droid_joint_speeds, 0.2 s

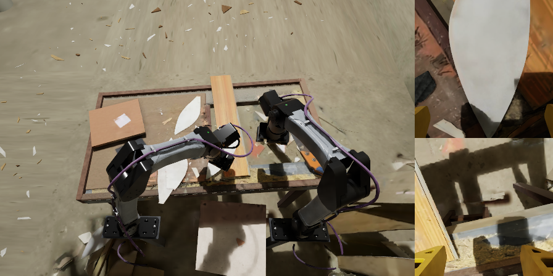R joints 22 93 78 -67 6 29, 303 -209 133, 16 -6 -98, -15 -99 3, 54. L joints -54 108 82 -51 -8 -24, 252 -1 77, 24 -9 -96, -49 -87 -4, 88. Camera -133 11 922, 49 2 -87, 2 -100 -1

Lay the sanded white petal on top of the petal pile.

[-0.61, -0.39, -0.28, 0.05, -0.17, -0.75, 0.42, 0.09, 0.49, 0.32, -0.14, 0.14, 0.08, 0.00]
